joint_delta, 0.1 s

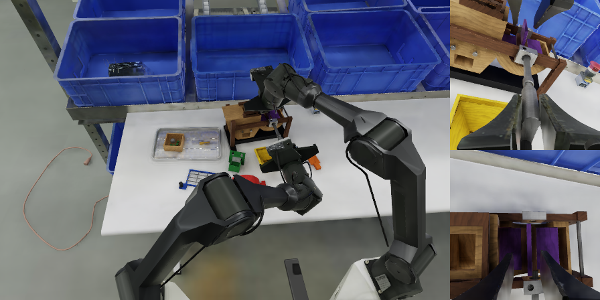R joints 30 121 -112 -22 61 31, 484 -77 150, 50 -8 -86, 11 -98 15, 22. L joints -71 127 -83 -89 -61 30, 355 -99 121, 96 -5 -28, 6 -92 38, 15. Camera -137 126 733, 62 -7 -78, -11 -99 0

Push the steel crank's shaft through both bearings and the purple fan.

R500500500500500500499 L504496498472543508495
